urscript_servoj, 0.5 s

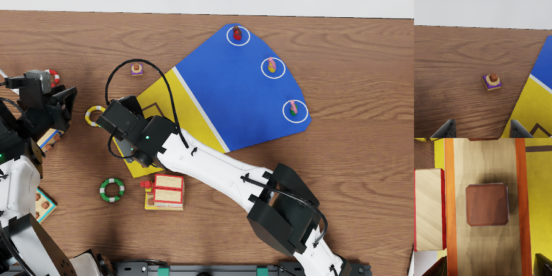R joints 58 126 107 -45 11 24, 316 179 108, 42 25 -87, 51 -86 0, 49. L joints 29 83 45 7 47 10, 391 331 189, 87 -35 -36, -28 -93 23, 30. Camera 15 40 893, 36 -3 -93, 0 -100 3
servoj([1.0143, 2.1960, 1.8690, -0.7791, 0.2003, 0.4210]) # right
rq_move(131) # right
servoj([0.4991, 1.4535, 0.7792, 0.1257, 0.8199, 0.1766]) # left
rq_move(179) # left

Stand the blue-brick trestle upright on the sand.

servoj([1.0339, 2.0978, 1.8671, -0.8719, 0.2117, 0.4376]) # right
servoj([0.2687, 1.6282, 0.8924, -0.0877, -0.1462, -0.3675]) # left
